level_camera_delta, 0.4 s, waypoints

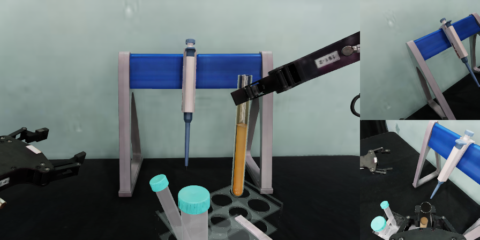R 88 54 301, -73 48 50, 56 -1 83, 18. L -186 141 324, 33 7 94, 86 38 -33, 69. Camera 275, 0 29 96, 100 0 0

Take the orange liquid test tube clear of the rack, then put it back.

R491533504493500491482
